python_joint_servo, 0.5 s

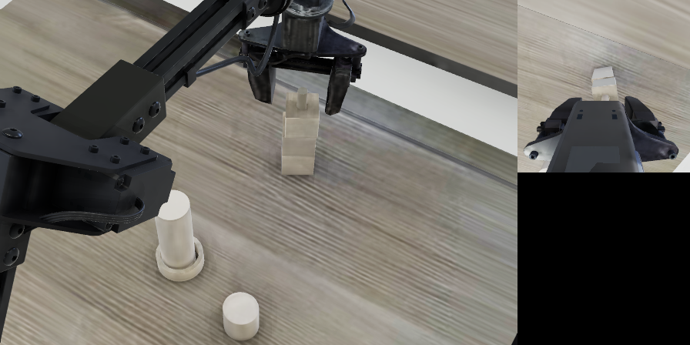R joints 2 36 -31 2 86 -21, 436 18 107, -2 0 -100, 37 -93 -1, 46. Camera 30 -197 592, 51 32 -80, 54 -84 0
arm.servo_j([0.027, 0.626, -0.545, 0.032, 1.493, -0.361])
arm.gripper.move(0.046)

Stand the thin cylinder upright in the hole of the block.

arm.servo_j([0.024, 0.448, -0.488, 0.029, 1.586, -0.352])
arm.gripper.move(0.048)
